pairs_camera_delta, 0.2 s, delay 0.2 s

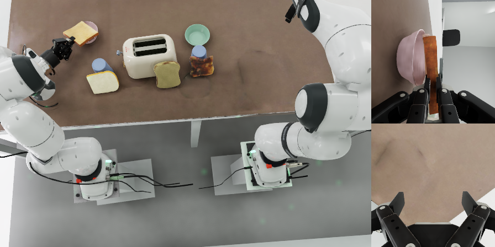R 422 -426 1027, 0 27 96, 65 -73 20, 88. L -525 -389 1229, 58 -73 35, 7 -38 -92, 11. Camera 1145, -1 -27 -96

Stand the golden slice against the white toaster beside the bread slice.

R: grip=-1 | L: position x=-6 y=-1 z=+8 rotation rx=+0.3 ry=-0.1 rz=+0.1 grip=-2
